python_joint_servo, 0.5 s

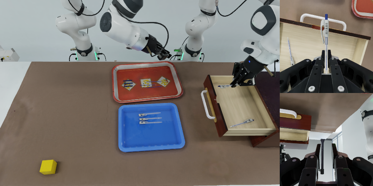R joints 21 3 17 -106 55 120 88, 416 120 317, -21 76 -62, -96 -27 0, 20. L joints 31 -1 -30 -104 -12 102 87, 558 417 260, 0 -18 -98, -98 -18 3, 9. Camera 1049 -38 875, -59 3 -81, 2 100 2
right.servo_j([0.361, 0.059, 0.300, -1.846, 0.967, 2.099, 1.533])
right.gripper.move(0.020)
left.servo_j([0.547, -0.024, -0.520, -1.817, -0.213, 1.787, 1.524])
left.gripper.move(0.009)

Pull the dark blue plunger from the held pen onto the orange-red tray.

right.servo_j([0.435, 0.216, 0.337, -1.664, 0.897, 2.185, 1.640])
left.servo_j([0.540, -0.371, -0.408, -2.189, -0.551, 1.816, 1.715])
left.gripper.move(0.000)
